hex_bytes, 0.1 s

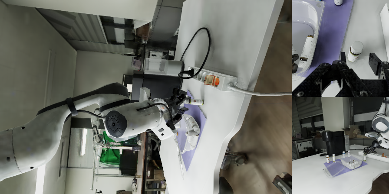R -518 229 348, -41 76 50, 78 1 63, 45. Camera 310, -81 10 57, 13 99 0

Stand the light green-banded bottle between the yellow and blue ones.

8028067FD8008008007E7
